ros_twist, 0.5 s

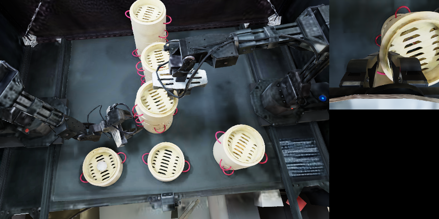R -15 -52 196, 0 8 -100, 0 100 8, 12. L -37 91 26, 25 -83 -51, 96 29 0, 42. Camera -290 -3 778, 37 -2 -93, -8 -100 -2

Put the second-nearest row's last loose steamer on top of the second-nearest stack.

right_twist: {linear: {x: -0.001, y: 0.000, z: -0.001}, angular: {x: 0.00, y: 0.00, z: 0.00}}
right_gripper: {position: 0.000}
left_twist: {linear: {x: 0.000, y: 0.000, z: 0.000}, angular: {x: 0.00, y: 0.00, z: 0.00}}
left_gripper: {position: 0.000}
